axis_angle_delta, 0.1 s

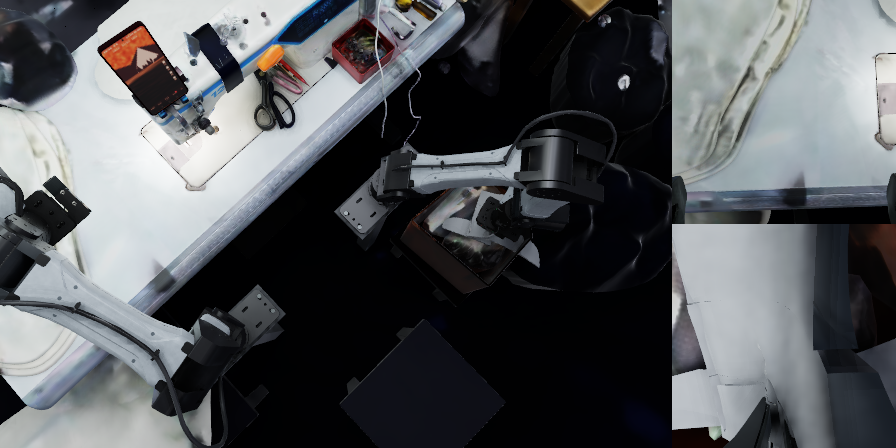R -217 -382 -200, 1 0 -100, -96 -27 -1, 8. L 284 253 308, 47 -1 -88, -2 -100 0, 98. Camera -117 42 1075, 13 -12 -98, -70 -72 0

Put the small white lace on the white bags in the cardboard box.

right position: 1.9 0.4 -2.0; rotation: 0.09 0.71 -0.69 0.7; gripper: 0.0
left position: 0.0 0.0 0.0
